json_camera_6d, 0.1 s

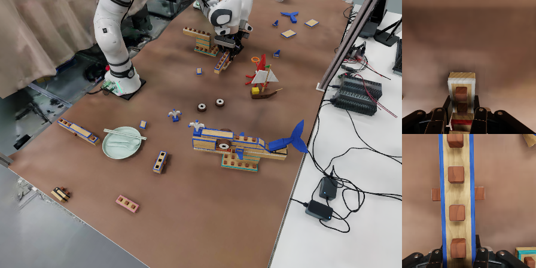R 164 -473 1367, 0 58 81, -90 -36 26, 35. L 185 -488 1410, -23 87 43, 90 36 -25, 31. Camera 901, -1 -57 -82
{"right": {"position": [0.164, -0.473, 1.367], "rotation": [-0.445, 0.729, -0.520, -0.896, -0.364, 0.256], "gripper": 0.035}, "left": {"position": [0.185, -0.488, 1.410], "rotation": [0.377, -0.330, 0.865, 0.897, 0.360, -0.254], "gripper": 0.031}}

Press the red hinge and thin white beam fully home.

{"right": {"position": [0.170, -0.493, 1.355], "rotation": [-0.448, 0.735, -0.509, -0.894, -0.361, 0.266], "gripper": 0.000}, "left": {"position": [0.183, -0.485, 1.440], "rotation": [0.372, -0.361, 0.855, 0.898, 0.373, -0.233], "gripper": 0.000}}
